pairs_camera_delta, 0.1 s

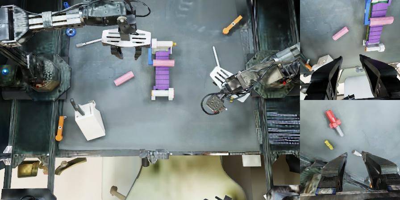R 278 -56 971, -3 4 100, -76 -65 0, 32. L -74 -150 869, 2 34 94, 100 5 -4, 39. Camera 1039, -1 -18 -98

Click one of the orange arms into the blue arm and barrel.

R: position x=+12 y=+16 z=+1 rotation rx=+2.7 ry=+2.3 rz=-5.2 grip=+1 | L: position x=-24 y=+21 z=-13 rotation rx=+1.1 ry=-0.2 rz=+1.1 grip=+1
